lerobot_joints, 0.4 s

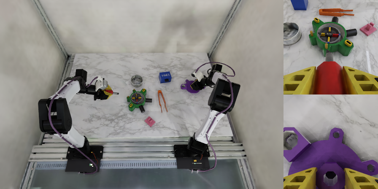R joints -21 120 83 -37 -31 -63, 445 -391 35, 42 39 -82, 71 -70 3, 32. L joints 3 94 62 -47 60 76, 312 168 149, 12 -87 -48, -99 -14 1, 30. Camera -171 -4 943, 51 -2 -86, -1 -100 1
{"right_j1.pos": -20.5, "right_j2.pos": 120.1, "right_j3.pos": 83.1, "right_j4.pos": -36.7, "right_j5.pos": -31.4, "right_j6.pos": -63.3, "right_grip.pos": 34, "left_j1.pos": 3.3, "left_j2.pos": 93.7, "left_j3.pos": 62.3, "left_j4.pos": -47.4, "left_j5.pos": 60.3, "left_j6.pos": 76.3, "left_grip.pos": 32}

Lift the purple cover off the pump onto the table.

{"right_j1.pos": -20.9, "right_j2.pos": 121.7, "right_j3.pos": 82.8, "right_j4.pos": -36.3, "right_j5.pos": -32.1, "right_j6.pos": -63.6, "right_grip.pos": 0, "left_j1.pos": 3.3, "left_j2.pos": 93.7, "left_j3.pos": 62.3, "left_j4.pos": -47.4, "left_j5.pos": 60.3, "left_j6.pos": 76.3, "left_grip.pos": 0}
